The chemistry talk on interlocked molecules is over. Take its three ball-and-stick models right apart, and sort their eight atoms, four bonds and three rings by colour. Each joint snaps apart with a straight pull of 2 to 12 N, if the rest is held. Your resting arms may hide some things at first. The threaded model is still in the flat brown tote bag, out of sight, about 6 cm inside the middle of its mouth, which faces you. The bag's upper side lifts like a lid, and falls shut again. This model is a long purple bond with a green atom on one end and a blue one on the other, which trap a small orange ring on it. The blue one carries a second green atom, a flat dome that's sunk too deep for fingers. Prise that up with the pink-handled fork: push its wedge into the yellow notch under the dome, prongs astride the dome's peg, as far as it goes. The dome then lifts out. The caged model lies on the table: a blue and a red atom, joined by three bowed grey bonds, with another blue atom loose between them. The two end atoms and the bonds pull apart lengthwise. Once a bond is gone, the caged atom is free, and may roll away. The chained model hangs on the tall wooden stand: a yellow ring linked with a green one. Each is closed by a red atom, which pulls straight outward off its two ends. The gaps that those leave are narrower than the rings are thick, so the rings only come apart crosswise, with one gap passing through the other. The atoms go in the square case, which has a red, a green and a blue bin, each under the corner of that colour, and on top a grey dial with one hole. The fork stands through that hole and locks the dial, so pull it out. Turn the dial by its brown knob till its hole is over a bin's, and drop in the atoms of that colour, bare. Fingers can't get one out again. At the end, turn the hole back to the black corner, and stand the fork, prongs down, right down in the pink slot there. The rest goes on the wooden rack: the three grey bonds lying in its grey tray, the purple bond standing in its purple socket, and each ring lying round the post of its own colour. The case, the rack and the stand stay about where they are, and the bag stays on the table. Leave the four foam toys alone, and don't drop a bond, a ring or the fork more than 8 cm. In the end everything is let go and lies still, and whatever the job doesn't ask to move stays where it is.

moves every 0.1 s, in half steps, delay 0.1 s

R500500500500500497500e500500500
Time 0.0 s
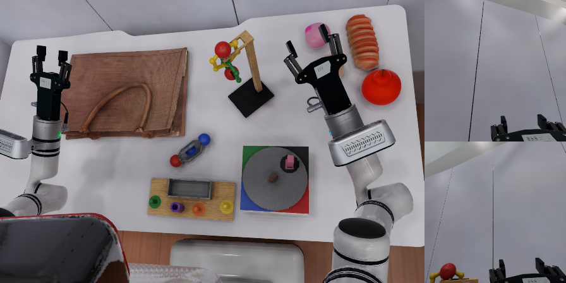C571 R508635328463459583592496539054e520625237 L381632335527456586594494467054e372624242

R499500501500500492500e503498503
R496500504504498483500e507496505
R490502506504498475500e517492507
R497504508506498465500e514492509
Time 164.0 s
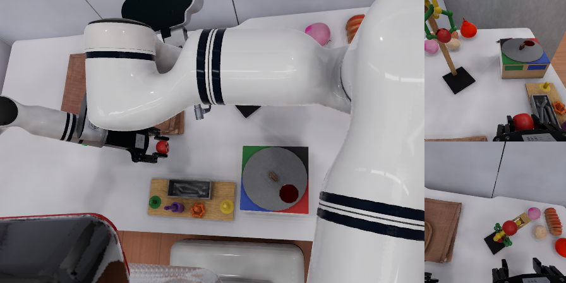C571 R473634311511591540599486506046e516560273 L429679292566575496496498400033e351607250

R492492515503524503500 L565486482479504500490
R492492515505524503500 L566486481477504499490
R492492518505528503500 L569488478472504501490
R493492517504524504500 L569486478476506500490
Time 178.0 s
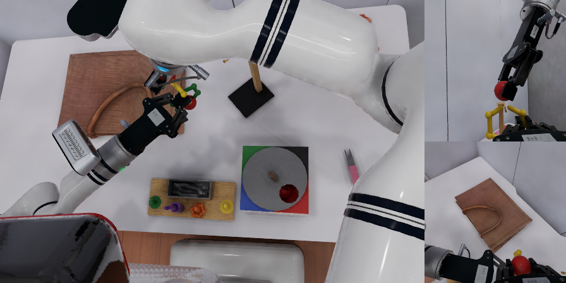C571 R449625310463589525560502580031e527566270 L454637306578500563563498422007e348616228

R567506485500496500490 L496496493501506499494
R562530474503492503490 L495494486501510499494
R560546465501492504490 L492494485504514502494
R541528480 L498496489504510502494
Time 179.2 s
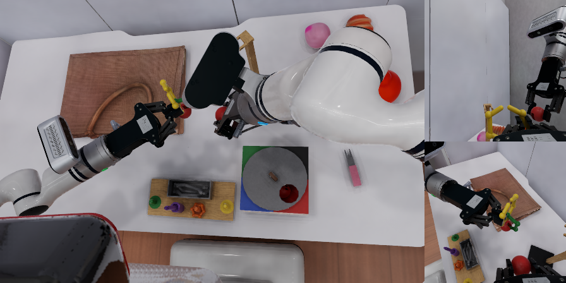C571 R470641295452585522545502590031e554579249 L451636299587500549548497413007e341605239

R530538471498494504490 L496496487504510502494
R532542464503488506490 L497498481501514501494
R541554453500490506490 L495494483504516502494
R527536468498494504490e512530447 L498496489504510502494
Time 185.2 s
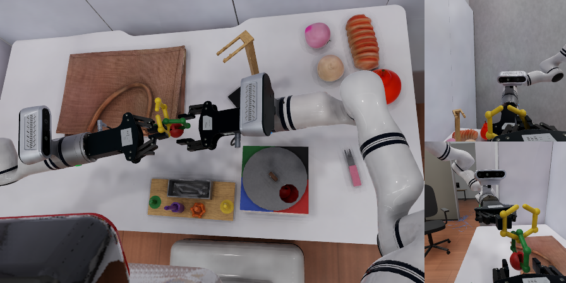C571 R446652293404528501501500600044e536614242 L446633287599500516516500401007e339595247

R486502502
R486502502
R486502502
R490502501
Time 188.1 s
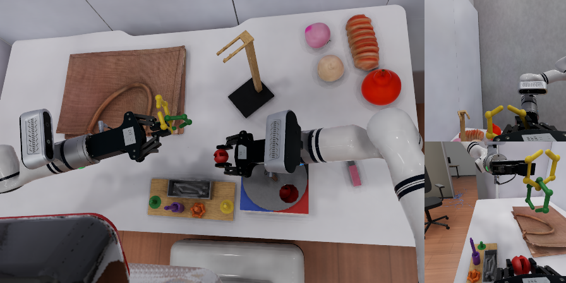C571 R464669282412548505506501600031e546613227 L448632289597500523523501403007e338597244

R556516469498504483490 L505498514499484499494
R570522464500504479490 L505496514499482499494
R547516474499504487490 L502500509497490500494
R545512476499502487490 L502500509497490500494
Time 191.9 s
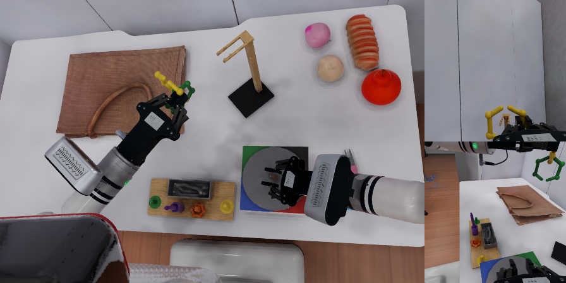C571 R486667272423558525528495596021e554606199 L455628302565500576576500435007e365626201

R444452536514520531500
R444452536512522532500
R445452538511522530500
R445452538513522529500
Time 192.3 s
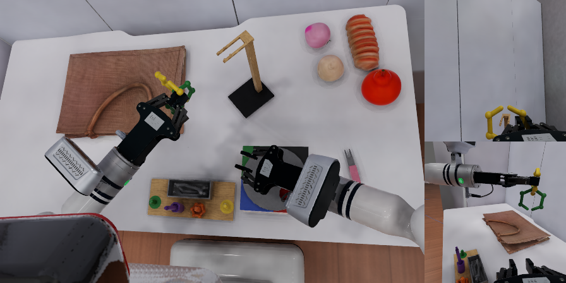C571 R476659278418541539540494591021e547612194 L455628302565500576576500435007e365626201

R444452536514522531500
R446452535512522532500
R445450538512522532500
R448452538511522530500
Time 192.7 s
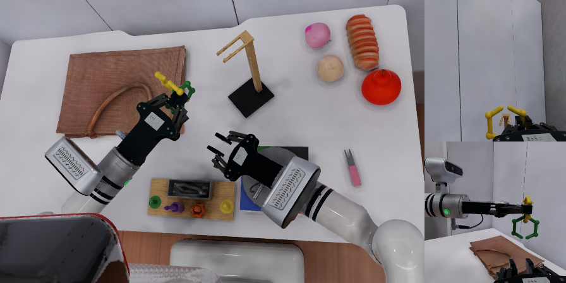C571 R463648287419516556556495583021e532621189 L455628302565500576576500435007e365626201

R447452537511522530500
R470472524476514545500
R492492509438506560500
R507504505429502558500
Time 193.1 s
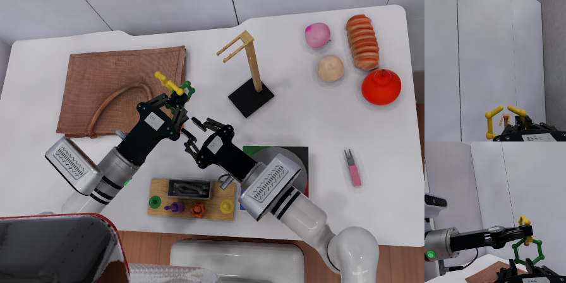C571 R455640292424499565563521575021e520625187 L455628302565500576576500435007e365626201

R503504500431500558500e549486510
R503502500431500558500e549486513
R506506500430500557500
R506504500430500557500
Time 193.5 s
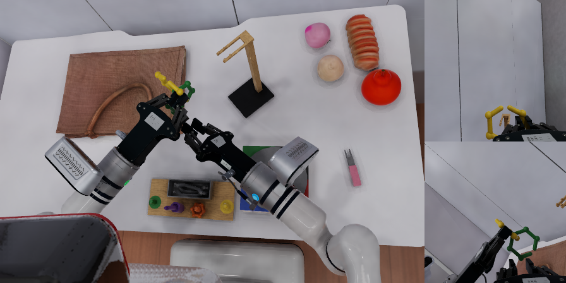C571 R454640292424499565543574552021e527624189 L456628302565500576576500435007e365626201

R503502500431498558500
R504502502431500558500
R506504500429500558500
R506504500429500558500
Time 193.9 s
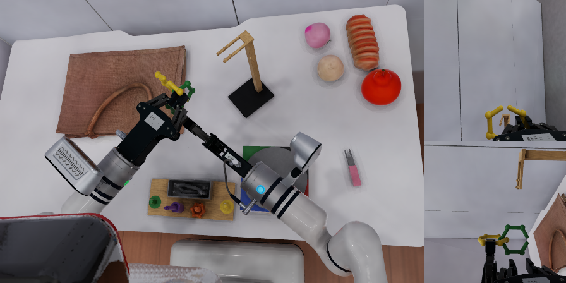C571 R455641292424499565497600497021e534621192 L456628302565500576576500435007e365626201

R504502502431500558500
R504502502431500558500
R504504502429500558500
R504504502429500558500
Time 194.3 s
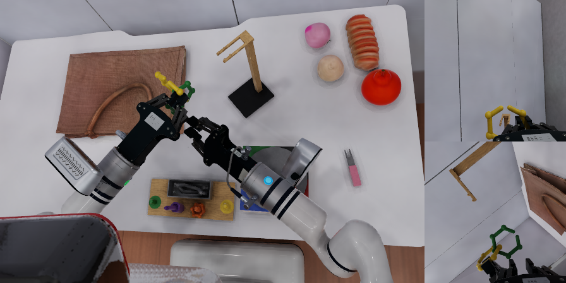C571 R454640292424499565456574449021e540619195 L456628302565500576576500435007e365626201

R504502502430500560500
R504500502431500558500
R505504503431500558500
R505504503460500533500e505496506
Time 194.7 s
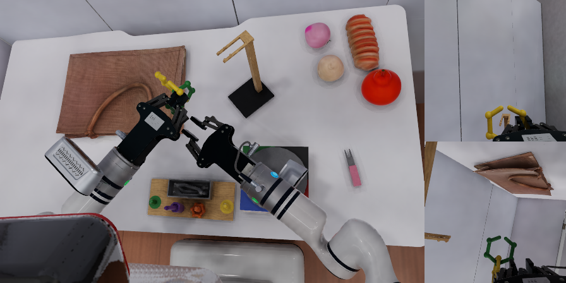C571 R454641292424500565435514425021e544617199 L456628302565500576576500435007e365626201

R505502503490500506500
R504502502
hold
hold
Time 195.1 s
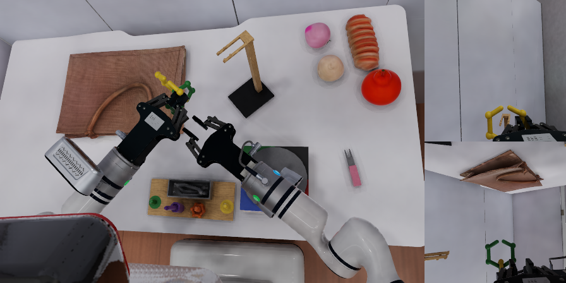C571 R455641292424500565435500424021e545616200 L456628302565500576576500435007e365626201

hold
R489500512
R474500525
R467498529
R470498524
R478500520
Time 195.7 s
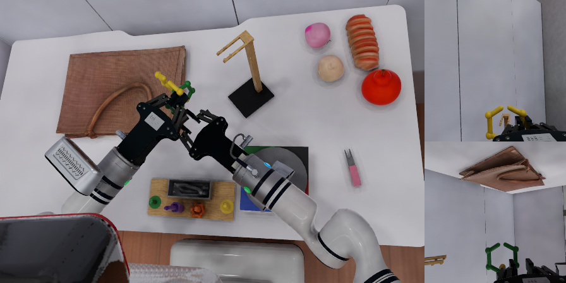C571 R451641296424500565435500424021e542619203 L456628302565500576576500435007e365626201

R487500512
R490500509499498499500
R490500509
R488498511
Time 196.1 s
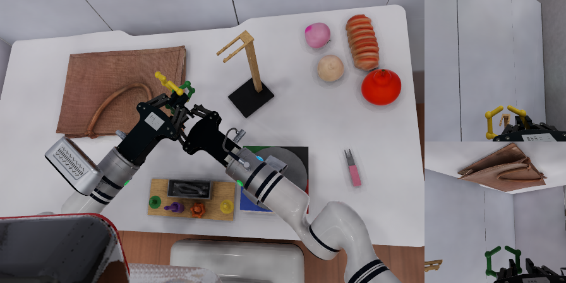C571 R448641299424501565435499424021e541620206 L456628302565500576576500435007e365626201

R490498509
R490500509
R490500509
R491500508
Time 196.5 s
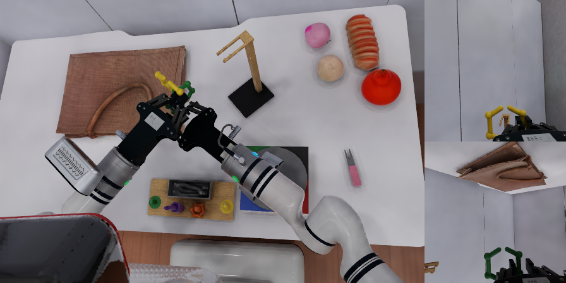C571 R446641300424501565435500424021e540621208 L456628302565500576576500435007e365626201

R494498505500500500479
R498500504500500500479
R500498503500500500490
R500498500500500500494
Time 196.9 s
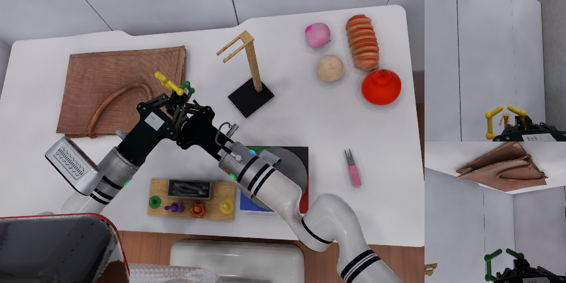C571 R445641301424502565435500424007e540621209 L456628302566500576576500434007e365626201

R500498500500500500494
R500498500500500500494
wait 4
R500496500503500500494
R499490499504500499493
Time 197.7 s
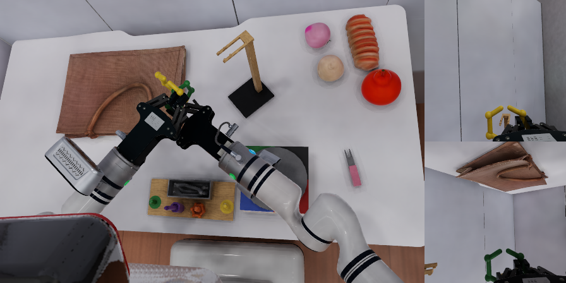C571 R445641301424501565435500424007e540621209 L456628302566500576576500434007e365626201

R499488499506500497494
R499492499
R503504500515500490494 L500496500489500488494
R503508500527500479494 L499494501480500475494
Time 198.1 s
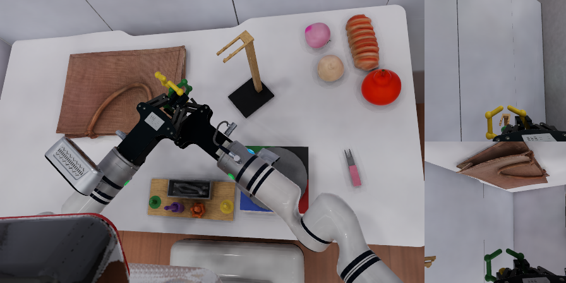C571 R445639301423500564436505424007e540621209 L456628302566500576576498434007e365626201

R501512501528500475494 L497492503475500469494
R499508501527500476494 L497494503473500470494
R501510501530500476494 L497492503473500470494
R501510501530500476494 L497492503473500470494
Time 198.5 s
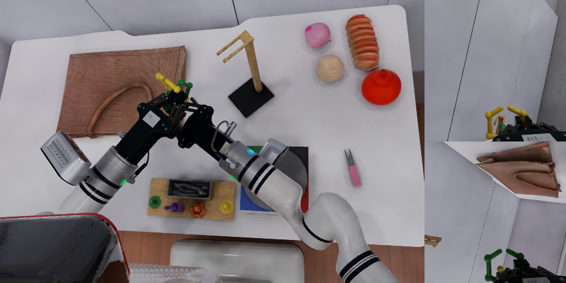C571 R445640301423500564438528426007e539622208 L455626302566500575573475436007e364626201

R503510503527502476493 L496494504473500470494
R501508504530500476494 L494494505473500470494
R503510503530500476494 L494494505473500470494
R501510501527500476494 L496492504475500469494
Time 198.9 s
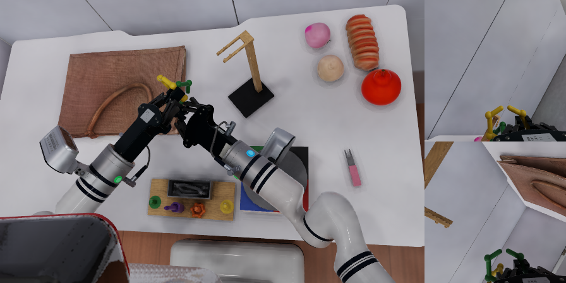C571 R446642302424500564447557437007e536623207 L455625303566500576563445445007e364626201

R500506503527500476494 L496494504475500469494
R503508506530500476494 L494494505473500470494
R504508504530500476494 L493496507473500470494
R503508503528500475494 L494494505473500470494
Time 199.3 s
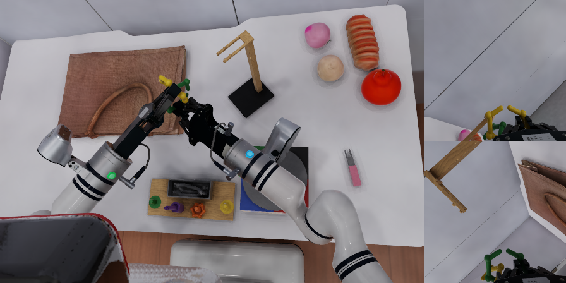C571 R447644303423500564459578452007e534624206 L454623304566499576549424457007e364626201

R504506504528500475494 L493496507473500470494
R504506504528500478494 L493496507473500470494
R504506504528500478494 L494498505473500470494
R503506506530500476494 L494496505475500469494
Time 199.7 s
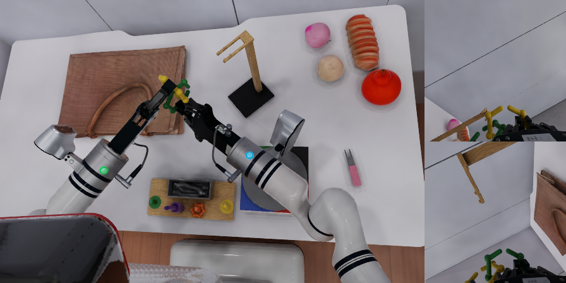C571 R448644304424500564473591468007e533625206 L452623305565500576533410471007e364626202

R504504507528500475494 L494498508475500469494
R503504506527500476494 L494500508473500470494
R503502506530500476494 L493502507473500470494e504502496
R503502506530500476494 L493498507473500470494
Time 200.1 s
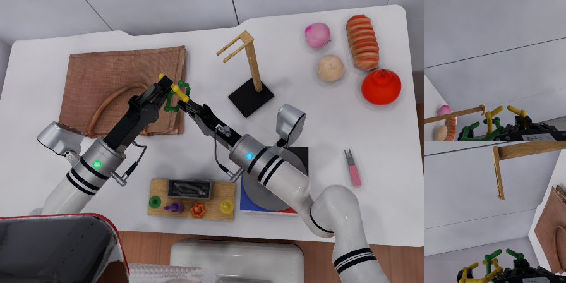C571 R449645305424500564491599488007e531626206 L451622306565499576513402488007e363626202

R504502504527500476494 L491500508472500469494
R504500504527500476494 L494500505474500467494
R504498504530500476494 L494502505472500469494
R503498506530500476494 L494506505473500470494e501500499
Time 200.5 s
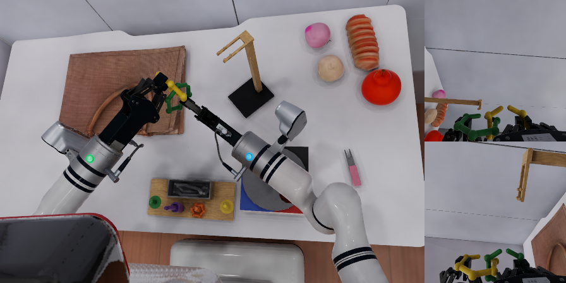C571 R450645307424500565511599513007e529627206 L450622307565499576489401509007e363625203

R503500506528500478494 L496504504474500467494e496500504
R504500504528500475494 L496508504472500469494
R501498504528500475494 L494508505473500470494
R501494504530500476494 L493506507473500470494
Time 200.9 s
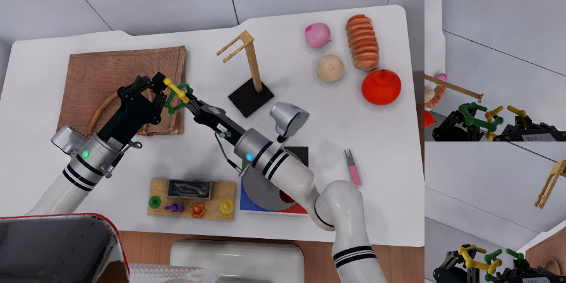C571 R451645308424500565529590533007e528628206 L449623308565499576468409527007e362625203

R504494504528500478494 L495506507472500469494e485496513
R503496503528500478494 L495506507472500469494e484496515
R503496503530500476494 L496508504473500470494
R500494503527500476494e507498505 L496508504475500472494
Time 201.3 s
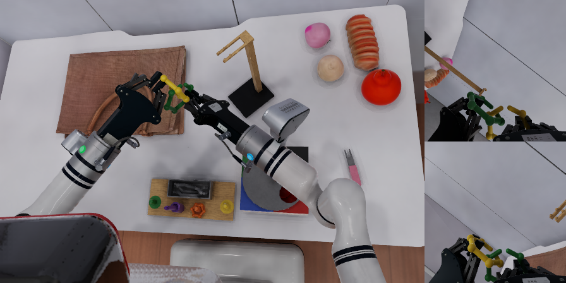C571 R452643309424500565543574551007e527628206 L447623309565500576449425543007e361625204

R501494504527500476494e510496505 L496510504472500469494
R504492504528500475494 L494510505473500470494e527508482
R504494504530500476493 L496508504475500469494e525508483
R501494501530498476494 L498510504476500473494
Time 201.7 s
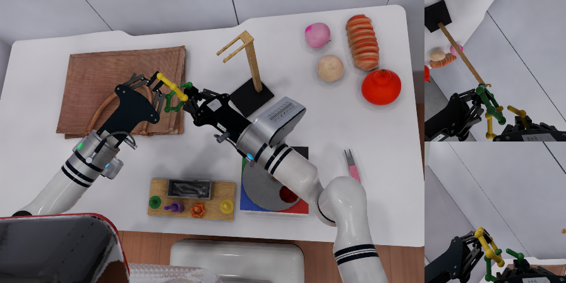C571 R453642310424500565555553565007e527628206 L446625310565500576436447555007e363626202

R500494503527500476493 L498510504471500467494
R500492503528500475494 L499510501475500472494e506502497
R499490501530500476493 L499510501475500469494e512502492
R500494500530500476494 L499510501476500470494
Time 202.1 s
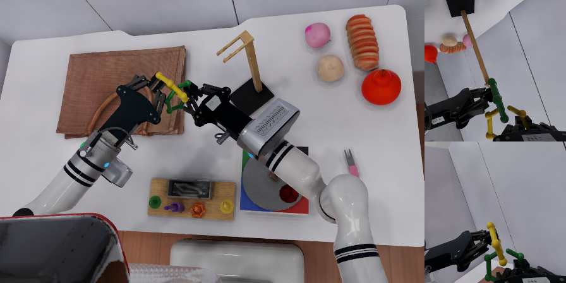C571 R453640311424500565562527574007e526628206 L446627310565500576427472563007e364626202

R499492499530500476493e507498499 L497510503471500467494
R500490500527500476494e511496501 L499508501472500469494
R501496501515500487494 L500506500484500482494e504502499
R501500501504500496493 L500504500495500494494
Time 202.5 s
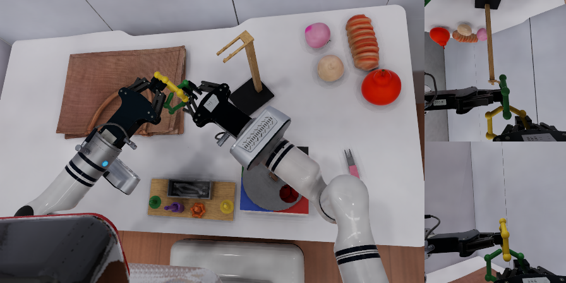C571 R453639311424500565565503576007e526628206 L446628311565500576424497565007e363626202

hold
hold
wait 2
R499504499 L500494500
R499506499 L500490500
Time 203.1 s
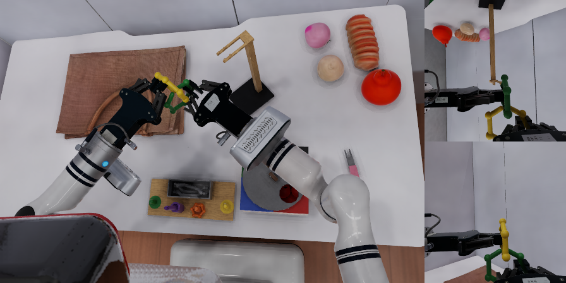C571 R453639311424500565565500576007e526628206 L446629311565501576424501565007e364626202

R500508500 L501486499
R501506501 L501492499
R501506501 L501490499
R500506500e510496505 L503488497
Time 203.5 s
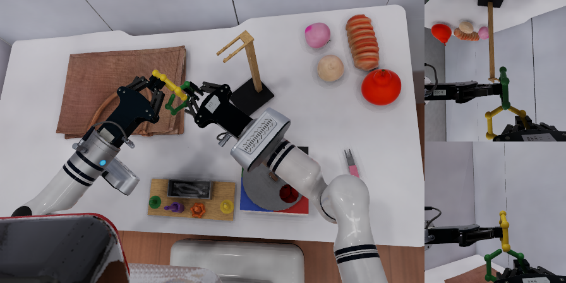C571 R453640311424500565565500576007e526628206 L446627311565501576424501565007e361625204

R500508500e511496506 L501486499
R504508502 L501490499
R504510502 L501496499
R503512500
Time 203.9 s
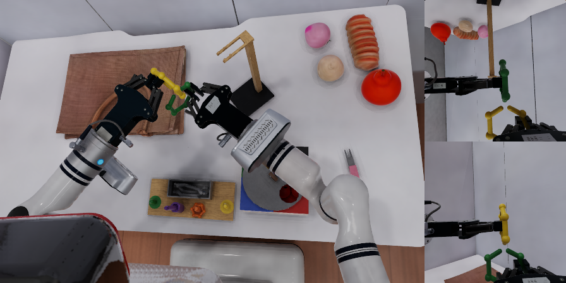C571 R453642311424500565565500576007e527628206 L446625311565501576424500565007e358624206

R503508500
hold
hold
hold
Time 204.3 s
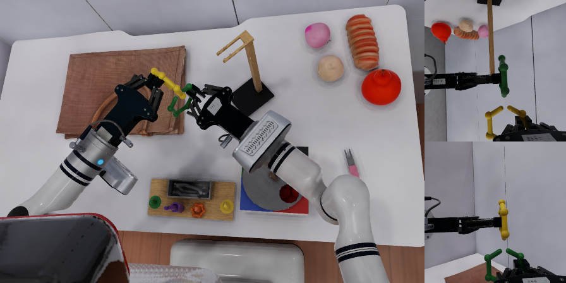C571 R454643311424500564564500576007e527628206 L446625311565501576424500565007e358624206

hold
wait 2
R501514486497494494493 L475494487494504503494
R500528470492490488493 L448488474487508504494
R500532467491490487493 L439492477488508508494
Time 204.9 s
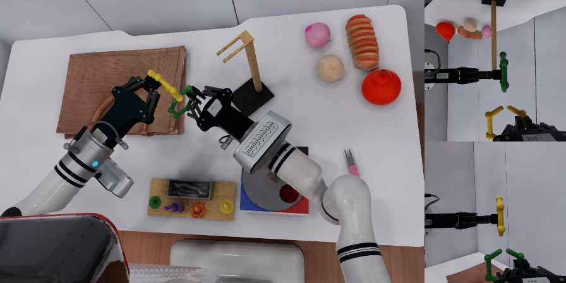C571 R453644309422503563563501578007e528627207 L443623309567502575425504567007e352620208

R486528475490486482493 L436506485482512510494
R467530478484482479493 L428510492477518510494
R471516486492484483493 L442510498482514510494
R474518489493484480493 L445516495482514513494
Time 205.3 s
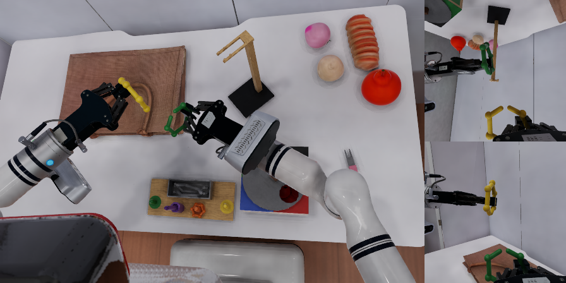C571 R449650303417516553554502584007e537623212 L430623306573515567431510572007e334602212

R463526482486480478493 L437518495476516516494
R471512488494484481493 L445516501484512515494
R474516491493484480493 L451518496485512519494
R460526479487480477493 L444524494479514524494
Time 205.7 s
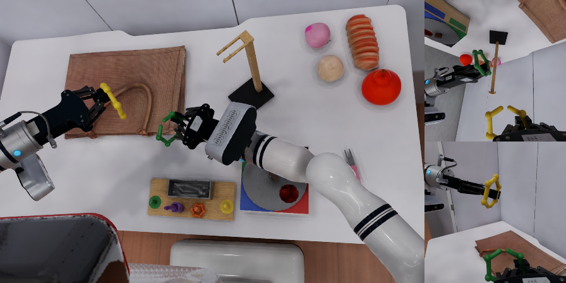C571 R443653301415529543546504589007e544617222 L421626305576528558437514576007e327588216

R453526477492476470493 L433530500480514534494
R456526480492478467493 L439530501482514534494
R457526482496478466493 L446532500484514536494
R457522485499478466493e433410614 L449532503485512537494
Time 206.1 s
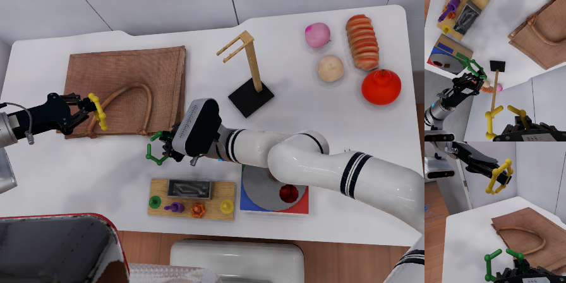C571 R434662293417550526536511593007e545600247 L410633303574551544442516580007e324570224

R456524480502478466494e430470565 L453530502489514539494
R458540471502482463494 L454530503491514538494
R463550458498486462494 L457530506491514538494
R463546458501488462494 L458530508492514539494
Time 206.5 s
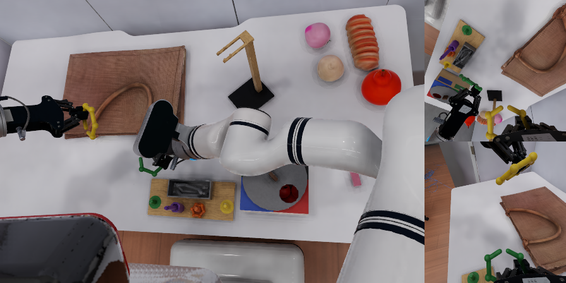C571 R425670288432572514526507596007e529590265 L399642302559575530444512582007e328555235

R467548457502490460494 L461528508492516539494
R467548454504490462494 L463528506492516539494
R469548453504490462494 L464530508491516538494
R472550453502492460494 L467530505491516538494
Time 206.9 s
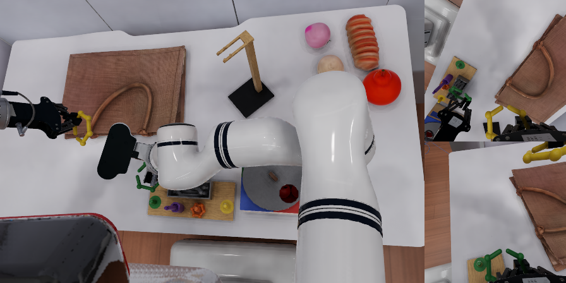C571 R420680280454588511522499597007e508591270 L390649301539590518449505586007e334550245

R472552453502492463494 L467530505491514535494
R474548456500492467494 L473528506493514531494
R481536463500494476494 L480522505494510524494
R487532477501498489494 L493510504498506510494
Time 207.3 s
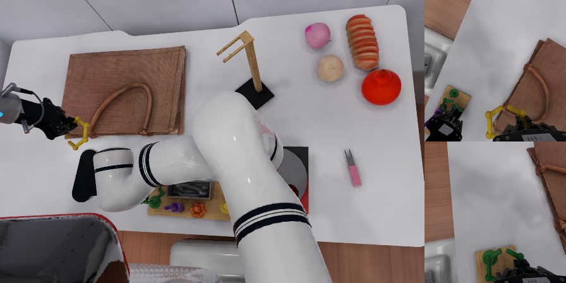C571 R416690273476596511518493598007e486592268 L383655301518598508454501589007e340550254

R494532487500498494494 L500502506
R499530496 L498500504
R497518497
R499514499e489496497
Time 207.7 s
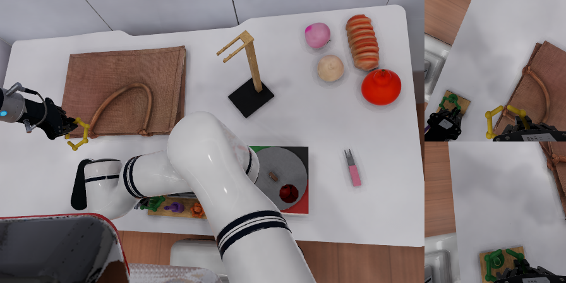C571 R415695271480597511517492598007e479594264 L383656301516598507456501590007e342550256

R500516500e490496498
R499512501
R499512501
R500514500
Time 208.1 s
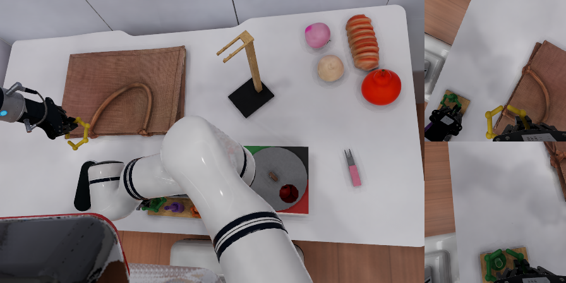C571 R414698271480597511516493598007e478594264 L383656301516598508456500590007e342550256

R501516499
R500514500
R500508500
hold
